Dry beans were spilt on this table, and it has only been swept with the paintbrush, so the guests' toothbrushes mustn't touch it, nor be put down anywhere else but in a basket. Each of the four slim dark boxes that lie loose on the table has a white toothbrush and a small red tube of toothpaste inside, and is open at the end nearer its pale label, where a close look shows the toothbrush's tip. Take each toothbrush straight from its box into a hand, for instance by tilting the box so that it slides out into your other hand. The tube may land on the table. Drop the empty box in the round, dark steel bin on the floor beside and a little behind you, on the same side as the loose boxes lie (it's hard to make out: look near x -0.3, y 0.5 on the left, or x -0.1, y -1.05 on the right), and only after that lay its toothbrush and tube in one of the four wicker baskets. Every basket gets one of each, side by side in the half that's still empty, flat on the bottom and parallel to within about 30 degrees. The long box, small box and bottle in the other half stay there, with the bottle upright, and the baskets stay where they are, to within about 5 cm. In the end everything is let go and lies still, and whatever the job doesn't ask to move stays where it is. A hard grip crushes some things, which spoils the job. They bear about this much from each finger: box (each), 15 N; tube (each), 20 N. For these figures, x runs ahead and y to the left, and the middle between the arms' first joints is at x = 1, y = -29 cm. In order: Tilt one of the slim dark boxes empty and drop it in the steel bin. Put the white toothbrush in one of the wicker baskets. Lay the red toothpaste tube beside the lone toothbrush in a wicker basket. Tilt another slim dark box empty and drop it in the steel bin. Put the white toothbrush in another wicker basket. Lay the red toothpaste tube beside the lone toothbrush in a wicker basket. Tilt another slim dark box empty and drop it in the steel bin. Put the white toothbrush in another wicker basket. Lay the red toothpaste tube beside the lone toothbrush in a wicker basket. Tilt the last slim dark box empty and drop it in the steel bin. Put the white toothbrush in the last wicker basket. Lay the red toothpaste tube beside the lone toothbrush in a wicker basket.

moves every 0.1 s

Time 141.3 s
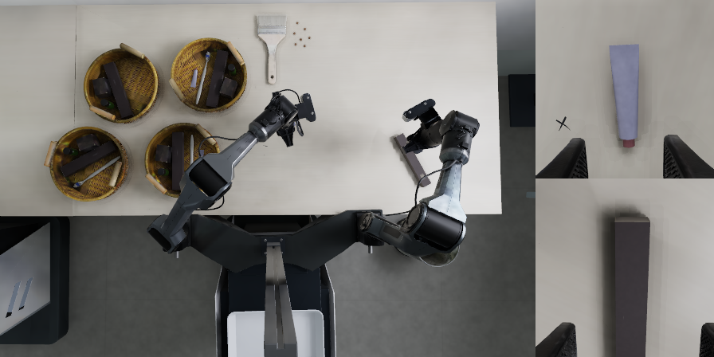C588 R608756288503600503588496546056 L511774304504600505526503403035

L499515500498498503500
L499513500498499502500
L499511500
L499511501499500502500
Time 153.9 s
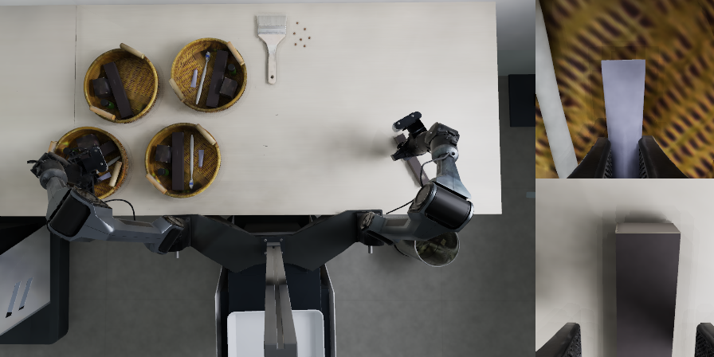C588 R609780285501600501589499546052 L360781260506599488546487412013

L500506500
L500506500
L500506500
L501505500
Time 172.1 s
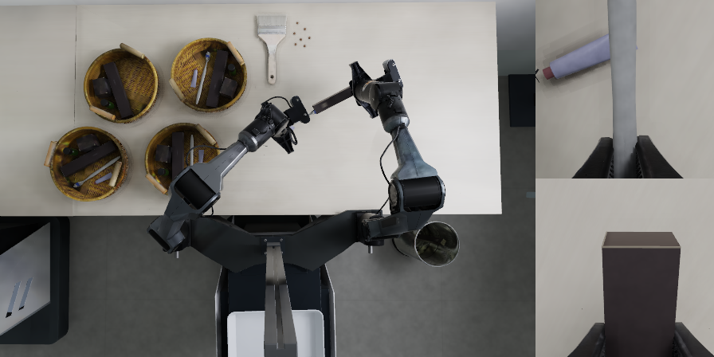C588 R566759329493594534543534416027 L507768296510599505546500411010

R522482511500501499500 L478492492
R516471506499502498500 L478484492
R523471499499503497500 L482471496
R533476493499504496500 L486464500501498498491
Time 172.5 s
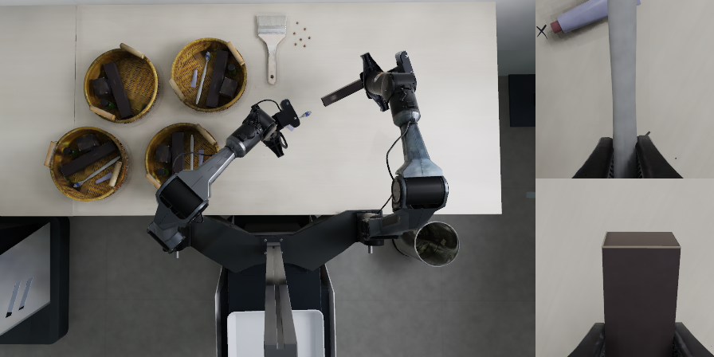C588 R572753331494594534541533415027 L501763294511599507546501411010

R541485486498505495500 L483465509501494498491
R544491483498504495500 L478469517501491498491
R543495480498503495500 L473477526502487498491
R542498478497502495500 L471483530502485498491
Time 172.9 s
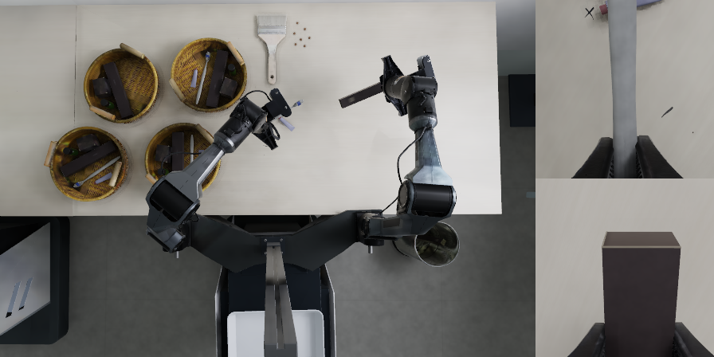C588 R586751327499594533537531412027 L494755300512599509554501416010

R540499475497502495500 L469487531502485498491
R540499474497502495500 L468488530502485498491
R539499472497502495500 L466489530503485498491
R538499472497502496500 L466490529503484498491
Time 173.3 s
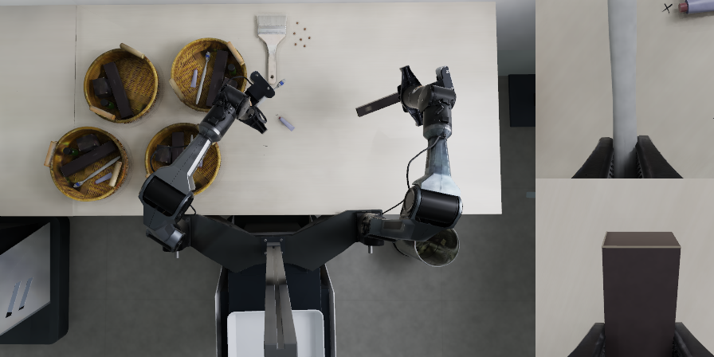C588 R598752319504595530535527410027 L484752309512599512567501426010

R537499471498502496500 L465490528503485498491
R537498470498502496500 L464489527503485498491
R536498470498503495500 L463489526503485498491
R536497472499503495500 L462490525503485498491
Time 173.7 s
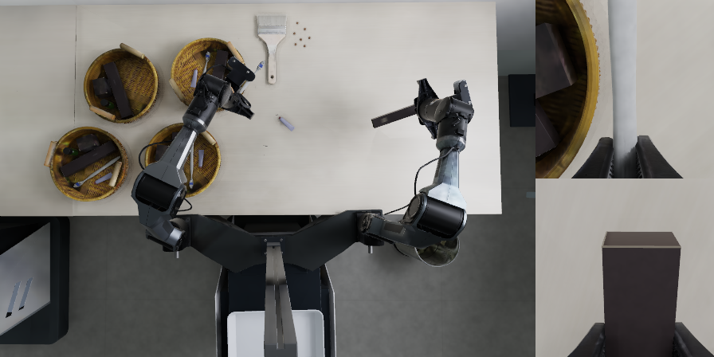C588 R610753310508596527532524408027 L473750317511598516579502438010

R536497472500503495500 L461490523503485498491
R537496472500503495500 L461490522503485498491
R537495473501504494500 L460490521503485499491
R536495473502505494500 L460490520503485499491
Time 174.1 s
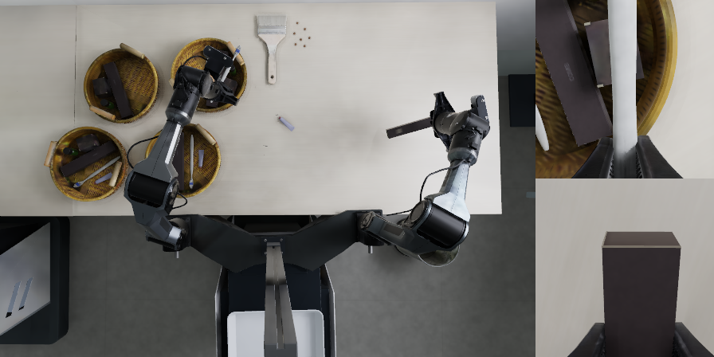C588 R622753301512596526527522406027 L461748324509597520588502452010

R536494473502505493500 L459491518503485499491
R537494473502505493500 L458492516503485499491
R537493472502505492500 L457492515503485499491
R537492472503505492500 L457491515503485499491
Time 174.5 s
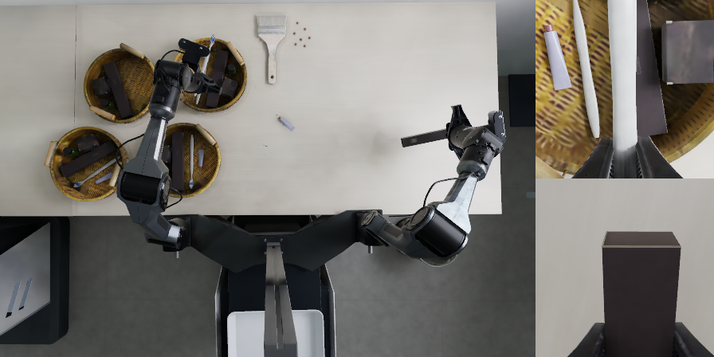C588 R633752292519594527522522405027 L448746329506597524594502467010

R536491471503505491500 L456490514504486499491
R535491471502505491500 L456491512503486499491
R534491470502506491500 L456492510503486499491
R533492469502506491500 L456491510503485499491
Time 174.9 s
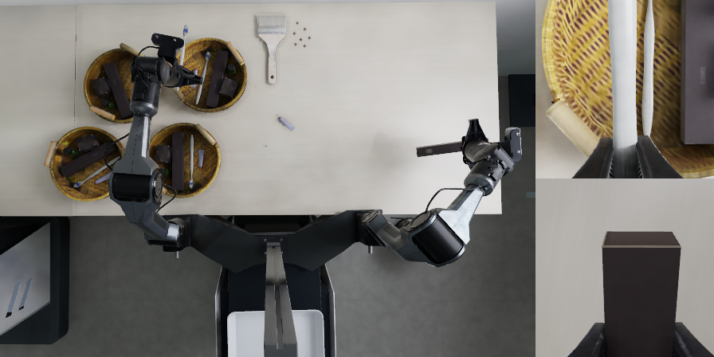C588 R644751282528592527516523404027 L434743333503596527598502482010

R533493468501506490500 L455492507503485499491
R532493468501506490500 L455493506503485499491
R531493467501506490500 L455494504503486499491
R531493466500506489500 L455492504503486500491
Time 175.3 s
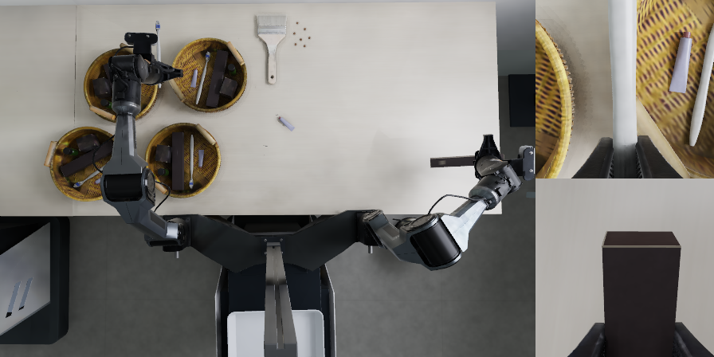C588 R654751271538589525510523403027 L421742334500596529600501498010

R530494465500506489500 L454492503503486500491
R530494465499506489500 L454492502503486500491
R529494464499506489500 L454494499503486499491
R528495464499506489500 L455495497503486499491
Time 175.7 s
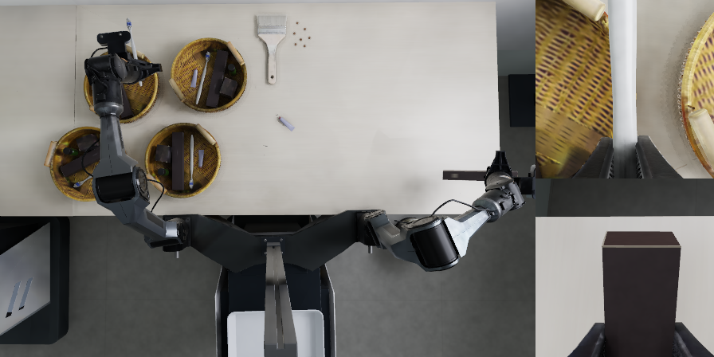C588 R663751259548585521504522403027 L407739334495595531599501513010

R527496463498506489500 L455494496503486500491
R526496463498506489500 L455493496503486500491
R525497462497506489500 L455491496504486500491
R524498462497506489500 L454492494503486500491
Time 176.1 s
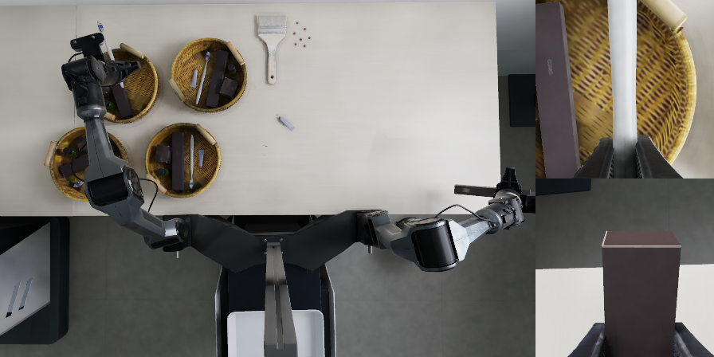C588 R671750247558580515499519402027 L393737333491594533596500528010

R522500461496507490500 L468495495502490500491
R522501461496507490500 L483498497501494500491
R521502461496507490500 L493500499
R522502460495506489500 L498500500
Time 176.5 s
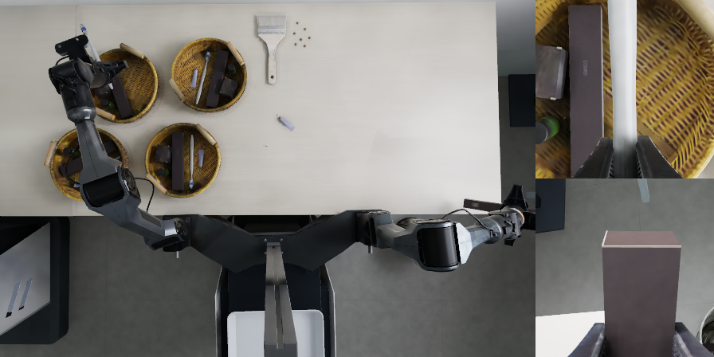C588 R678751234567574507492517402027 L387737331488594533594499535010

R522503460495506488500
R522503460494506488500 L498500500
R521504460494506487500
R521504460494507486500
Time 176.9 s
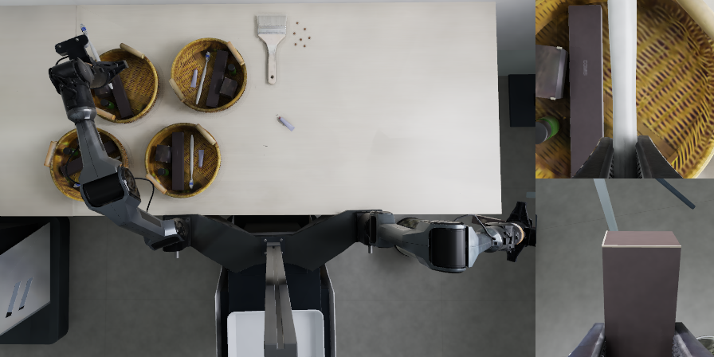C588 R684754220575566498486513402027 L387737331488594533594499535010

R521505460494506485500
R521505460493506484500
R520506461493507481500
R518506465492506481500
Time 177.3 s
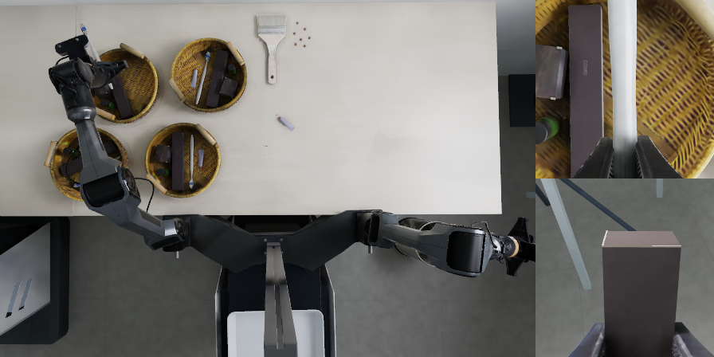C588 R690757208585552488480509402027 L387737331488594533594499535010

R513503475494504485500
R509500478494504486500
R507500479494504486500
R505501480494504487500
